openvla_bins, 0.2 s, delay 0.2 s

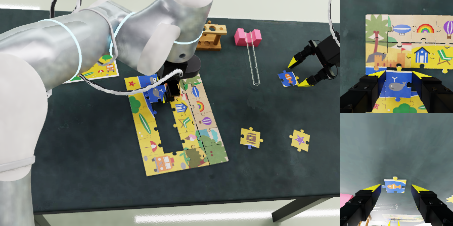R 409 -123 1092, -60 50 62, 27 86 -44, 66. L -18 -63 989, -14 48 87, 26 86 -43, 53. Camera 850, 15 -48 -86

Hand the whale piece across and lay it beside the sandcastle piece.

128 128 128 128 128 128 202 128 128 128 128 128 128 138
